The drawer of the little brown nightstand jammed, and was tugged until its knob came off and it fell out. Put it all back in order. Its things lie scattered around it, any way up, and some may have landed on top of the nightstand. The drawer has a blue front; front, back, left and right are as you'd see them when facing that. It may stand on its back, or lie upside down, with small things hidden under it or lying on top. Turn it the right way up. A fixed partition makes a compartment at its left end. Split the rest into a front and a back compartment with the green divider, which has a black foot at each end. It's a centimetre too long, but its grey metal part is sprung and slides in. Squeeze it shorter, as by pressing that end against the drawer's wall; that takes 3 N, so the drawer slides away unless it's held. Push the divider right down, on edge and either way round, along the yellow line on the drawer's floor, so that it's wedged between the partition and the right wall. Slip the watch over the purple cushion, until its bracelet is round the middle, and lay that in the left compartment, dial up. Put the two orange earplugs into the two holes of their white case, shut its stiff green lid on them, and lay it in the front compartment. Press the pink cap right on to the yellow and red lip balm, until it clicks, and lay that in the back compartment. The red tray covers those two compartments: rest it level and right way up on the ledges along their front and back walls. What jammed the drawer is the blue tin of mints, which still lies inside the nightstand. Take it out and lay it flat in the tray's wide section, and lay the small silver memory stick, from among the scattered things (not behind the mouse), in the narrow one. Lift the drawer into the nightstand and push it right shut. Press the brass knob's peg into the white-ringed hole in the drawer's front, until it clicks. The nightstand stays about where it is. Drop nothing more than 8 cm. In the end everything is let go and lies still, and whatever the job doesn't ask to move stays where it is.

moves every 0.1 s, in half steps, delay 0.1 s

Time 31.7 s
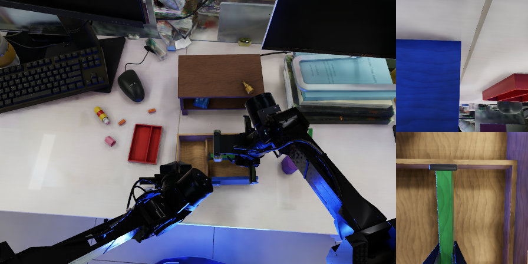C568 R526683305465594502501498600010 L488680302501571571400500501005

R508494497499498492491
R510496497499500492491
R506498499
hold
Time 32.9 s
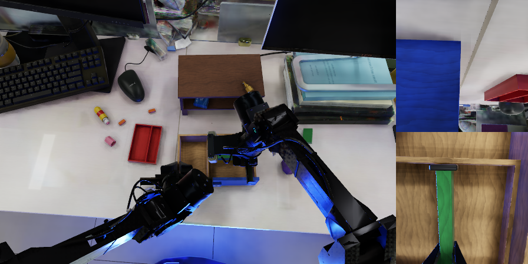C568 R527683305481598503500497600010 L489680302502571570400500502005

R500520500497500494491
R500526498
R500526498
R500520496
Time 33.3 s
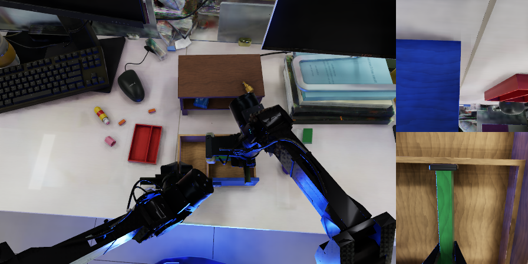C568 R526685306483598503500497600010 L489680302502571570400500502005

R502516496
R501514494
R501514494
R501514494
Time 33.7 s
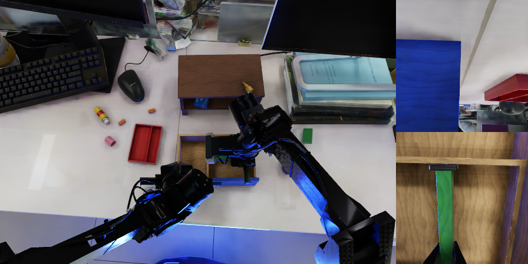C568 R526686306483598503500497600010 L489680302502571570400500502005

R501510494
R500508496
R500508496
R501500492
R501494490500502500491
R503492486
R502490482498502498491
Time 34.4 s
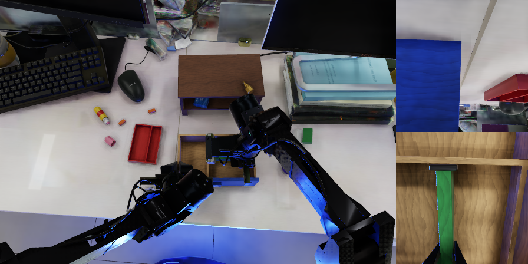C568 R526686305483598504501496600010 L489680302502571570400500502005

R502490484
R503492486
R503492488
R503492488
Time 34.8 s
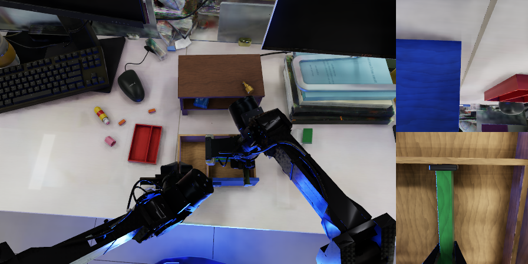C568 R526686305483598504501496600010 L489680302502571570400500502005

R503492488
R503492488
R501494492
R500494498
R500494500
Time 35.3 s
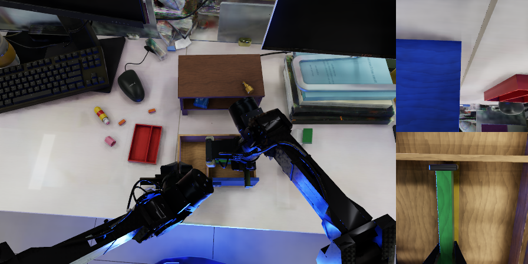C568 R527686303484599502501498600010 L489680302502571571400500502005

R498496500
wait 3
R498502504
R499506506
R497512506
R496516504
R496516504
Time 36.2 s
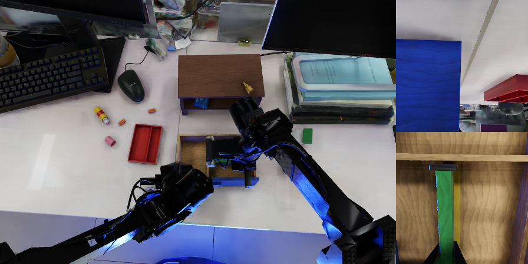C568 R527686303484599502501498600010 L489680302501571571400501502005

R497512506
R499512506
R499512506
R499510506
R498512504
R498510504
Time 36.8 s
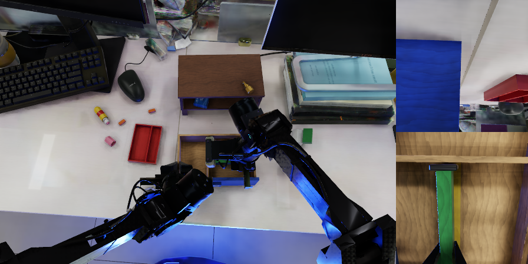C568 R526686303483599502501498600010 L489680302501571571400500502005

R500508504
R500508504
R502506504
R502506504
R502506504
R502504504
R503498508
R505490510
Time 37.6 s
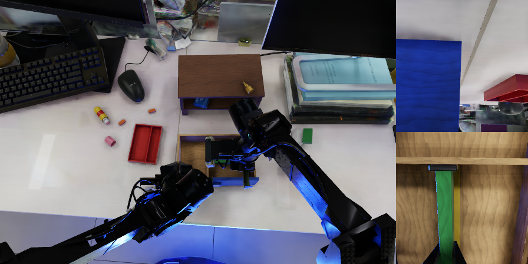C568 R526686303483599502501499600010 L489680302501571571400500502005

R505490510
R507492507
R507494507
R505494508
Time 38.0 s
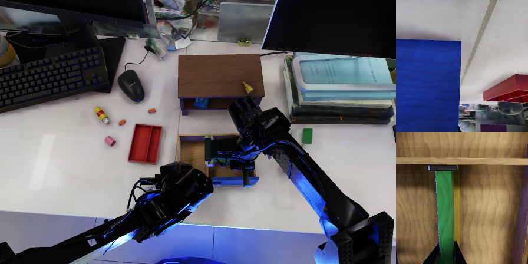C568 R526686304483599501501499600010 L489680302501571571400500501005

R505492508
R507492507
R505494508
R503494506
R502496504
R502496504
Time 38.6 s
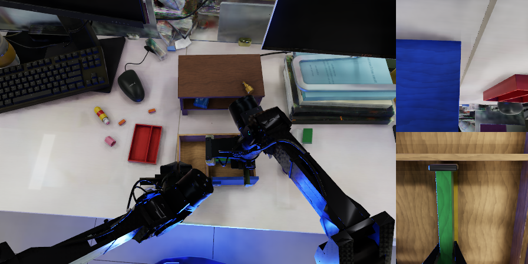C568 R527686304484599501501499600010 L489680302501571571400500501005

R500496504
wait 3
R498504500500500502491
R496510502500500504491
R496512502
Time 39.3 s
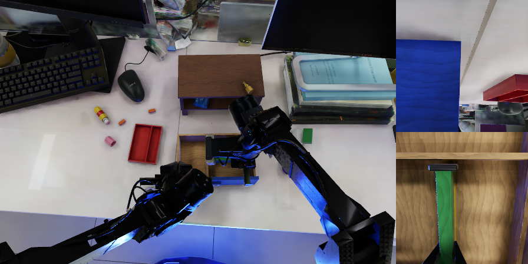C568 R527686305483599502502498600010 L489680302501571571400500501005

R496510498
R496508500
R498508498
R498508500
R496508500
R496508498
R496508498
R498506500
R498506500498500502514 L502500500500500498516
R496506500498500502510 L502500500500500498516
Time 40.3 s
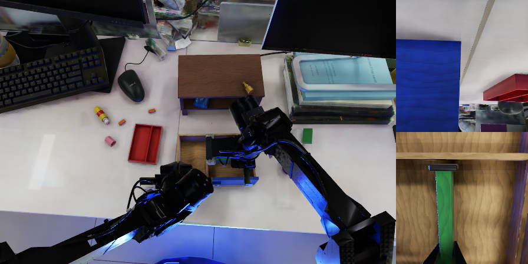C568 R527686305483599503502497600012 L488681302501571570400499501008

R496506498498500504506 L502500500502500498511
R479500490497498508500 L512494501504500496500
R481498490497498508500 L512494501
R483498490497498506500 L510494503
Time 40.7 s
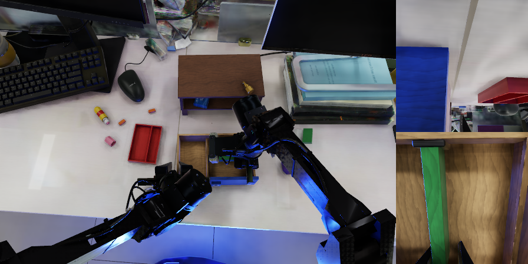C568 R529688306485599504503496600019 L487681302499571570400498500019

R483498492497498506500 L510494501
R489498495 L508494501
L506496501
R506474499 L503476492
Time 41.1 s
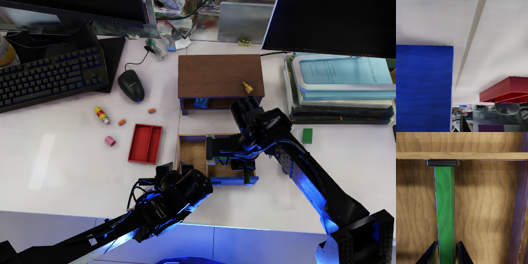C568 R527688305482598502502498600019 L488681302499571571400499500019

R508448499502500496500 L502458480500502498500
R510416499500504498500 L487450465488476483521
R514396497498508498500 L470456459477448468521
R529410487482546504540 L458476456466426455540
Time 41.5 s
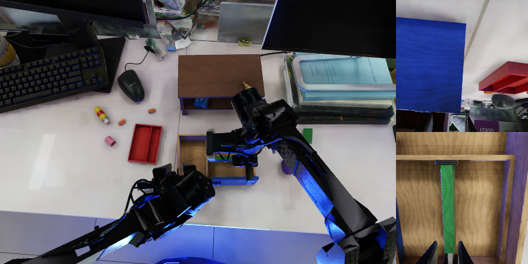C568 R527674306482598503503498600019 L487672298498574567401510487038

R544432480467580509540 L454492456461416448535
R550460477455600512533 L454500456461412446522
R546480477451604515514 L456500458462412443506
R542496480449604513500 L458504458462412443500
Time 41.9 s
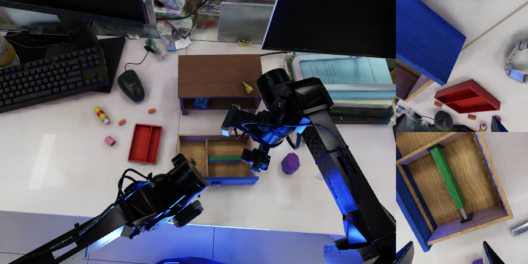C568 R537664303472596491561525575066 L479670290497590543436532430073

R541498484451604513500 L462508459462412443500
R539502484449602511500 L462516457460412444500
R539502484449600511500 L466518457460412444500
R539500484447598511500 L468520459460414444500
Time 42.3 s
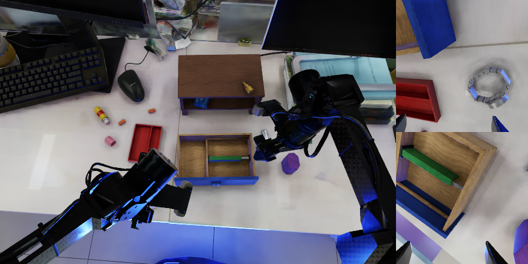C568 R544665301459590484588544520066 L471672284509596526489526404073

R539502486445598511500 L472520462462414441500
R539506486443596512500 L481516472469432453500
R537510486441596512500 L492510479478450464500
R537512488439594512500 L501504488488474479500
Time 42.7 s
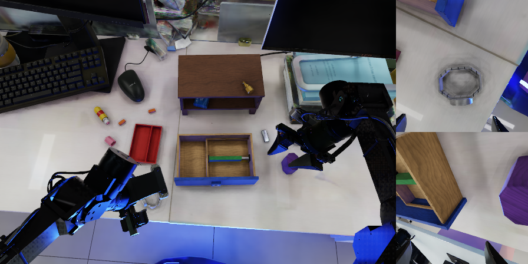C568 R554668297441579483571541442066 L466676279528595516540503408073

R537512492439592512500 L505500493493490489500
R539506492437590514500 L504498498497498494500
R539502492435588516500 L504500498
R531496493447570515500 L504500496
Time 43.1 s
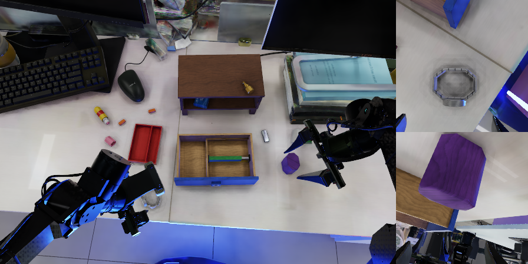C568 R562671295427568491523512403066 L466676279530594516543501410073

R522494496461552512500 L504500496
R508492499480528506500
R500494500492510503500
R498496500
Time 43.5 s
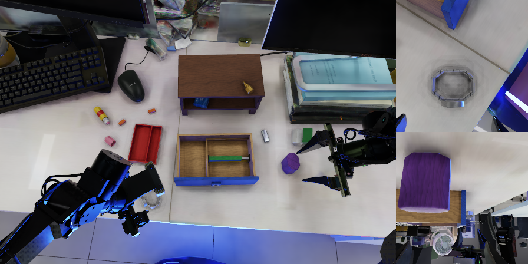C568 R564670295423564496505500400066 L467676278531594515542500409073

R500496498
R500496498
R498496498
hold
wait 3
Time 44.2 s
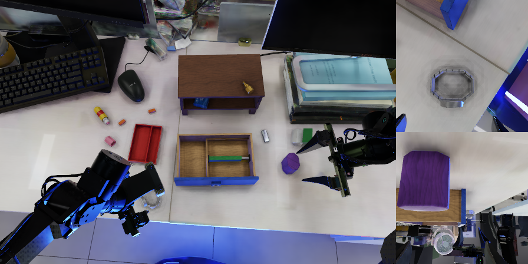C568 R564670295423564496505500400066 L467676278531594515542500409073

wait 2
R505516514 L506522503
R511530527 L513544509
R505548532 L519560512
R497556528 L524562516
R490544521 L519546514
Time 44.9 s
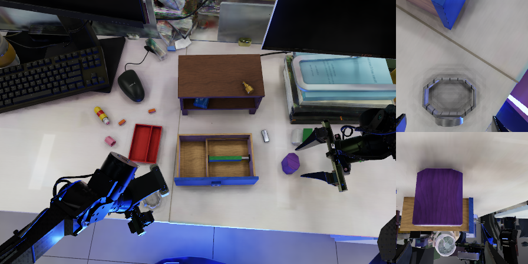C568 R565676300423564495506500400066 L469686279531594513542499409073

R491530513 L513528513
R495518507 L505512510
R498512502 L501506506
R500508502498500500460 L498502504500498502460
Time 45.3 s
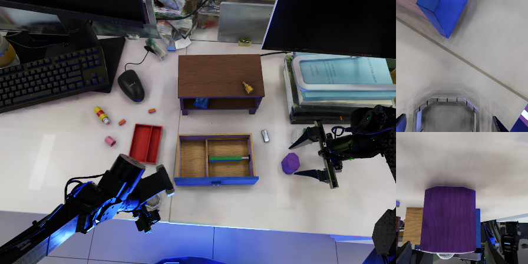C568 R563679301423564496506500400066 L471689280532594514542499409073

R502508500498500500460 L498502504500498502460
R502508500498500500460 L498502504500500502460
R502508500498500500460 L498502504502500502460
R502508500498500500460 L498502502502500502460
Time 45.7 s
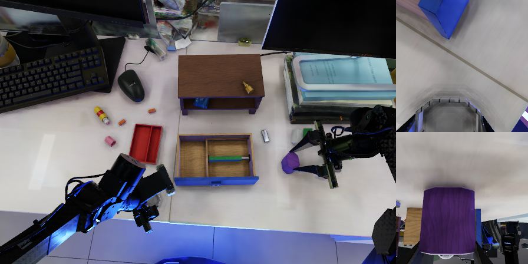C568 R563679301423564496505500400046 L471689281532594514543499410053

R502506500500498498460 L496502502500500502460
R502506498
R504506498
R504506500
R502506500
R502506498
R504506498
R504506500
R502504500
R500486498500500500490 L500484498
R500468498 L500470500
